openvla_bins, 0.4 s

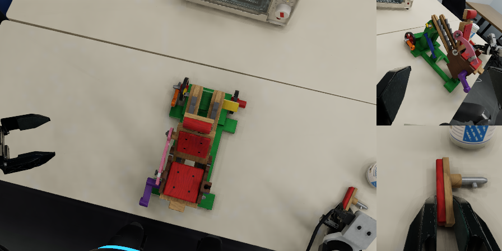R 338 180 778, 40 -59 70, 86 51 -6, 14. L -241 19 605, 93 -19 30, 35 67 -65, 81. Camera 808, 0 -26 -97

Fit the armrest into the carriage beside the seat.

129 124 104 126 129 127 0 128 128 128 128 128 128 255
